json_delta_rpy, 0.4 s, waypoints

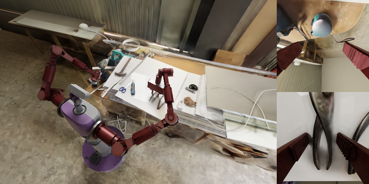R 545 -338 253, 0 1 -100, 2 -100 -1, 55. L 415 388 116, 6 58 -81, -100 9 -1, 85. Camera -90 -563 1241, 47 31 -82, 55 -84 0

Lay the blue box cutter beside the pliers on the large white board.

{"right": {"position": {"x": -2.5, "y": 13.2, "z": 33.3}, "rotation": {"roll": -0.5, "pitch": -0.4, "yaw": 1.9}}, "left": {"position": {"x": 0.1, "y": 0.1, "z": 0.0}, "rotation": {"roll": 0.0, "pitch": -0.1, "yaw": 0.0}}}
